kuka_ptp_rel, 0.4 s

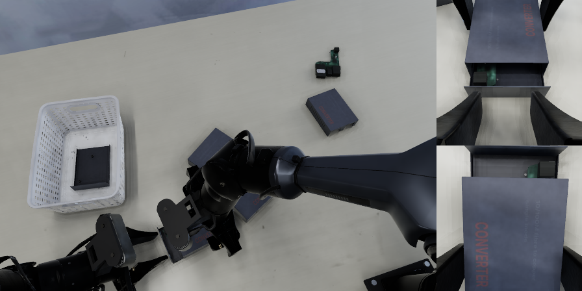R joints 50 111 -64 19 41 -68, 218 6 24, -4 19 -98, 98 22 1, 74. L joints -10 105 -16 73 -51 -8, 196 106 22, 16 -77 -61, -98 -22 1, 40. Camera 66 21 620, 45 -12 -88, -25 -97 0

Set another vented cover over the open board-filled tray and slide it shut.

R: PTP_REL {A1 0.66, A2 0.58, A3 -1.63, A4 1.55, A5 0.05, A6 -1.92}
R: GRIP(61.7)
L: PTP_REL {A1 -1.76, A2 1.09, A3 -0.97, A4 -2.06, A5 -0.40, A6 0.42}
L: GRIP(40.1)
